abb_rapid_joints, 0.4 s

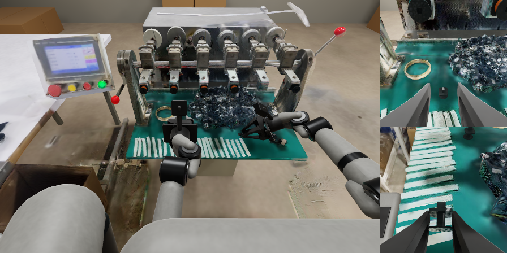R joints -18 30 -12 -70 3 -12 -82, 554 -153 63, 3 85 -53, 100 -3 1, 24. L joints 32 2 -23 -139 -16 33 9, 525 87 166, 98 0 -22, 0 -100 0, 30. Torso joints 600. Base. Camera 63 58 600, 70 0 -71, 0 -100 0
T_ROB_R: MoveAbsJ [-17.8,29.6,-11.5,-70.0,2.8,-12.5,-81.7], vmax, fine, tool0;
T_ROB_R: g_MoveTo 23.6;
T_ROB_L: MoveAbsJ [31.7,2.5,-22.6,-138.5,-15.7,33.0,9.1], vmax, fine, tool0;
T_ROB_L: g_MoveTo 30.5;
Set_torso [600.0];
Set_base [0.0,0.0,0.0];

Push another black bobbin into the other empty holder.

T_ROB_R: MoveAbsJ [-11.7,45.8,-16.3,-94.5,16.8,5.4,-61.1], vmax, fine, tool0;
T_ROB_R: g_MoveTo 18.8;
T_ROB_L: g_MoveTo 29.6;
